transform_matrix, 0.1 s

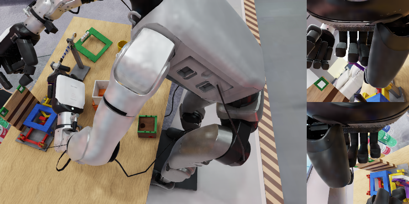R 375 83 365, -36 85 -38, 93 31 -20, 25, tips 6 95 210, -10 166 199, -14 79 131, -32 79 122, -51 87 115. L 318 18 253, 47 -33 -82, 16 94 -29, 14, tips -58 -102 196, -69 -159 185, -50 -79 119, -66 -78 108, -83 -83 96. Camera -54 359 879, 8 -48 -87, -99 -17 0
right matrix: 0.051 0.930 -0.363 0.375 0.426 0.309 0.850 0.083 0.903 -0.198 -0.381 0.365; gripper: 0.025; thumb: 0.006 0.095 0.210; index: -0.010 0.166 0.199; middle: -0.014 0.079 0.131; ring: -0.032 0.079 0.122; little: -0.051 0.087 0.115
left matrix: -0.867 0.160 0.471 0.318 -0.006 0.943 -0.332 0.018 -0.497 -0.291 -0.817 0.253; gripper: 0.014; thumb: -0.058 -0.102 0.196; index: -0.069 -0.159 0.185; middle: -0.050 -0.079 0.119; ring: -0.066 -0.078 0.108; little: -0.083 -0.083 0.096

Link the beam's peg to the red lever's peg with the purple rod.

right matrix: 0.050 0.931 -0.363 0.375 0.426 0.309 0.850 0.083 0.903 -0.197 -0.381 0.365; gripper: 0.029; thumb: 0.006 0.096 0.210; index: -0.010 0.165 0.199
left matrix: -0.866 0.161 0.473 0.318 -0.005 0.944 -0.330 0.018 -0.500 -0.288 -0.817 0.253; gripper: 0.000; thumb: -0.058 -0.101 0.196
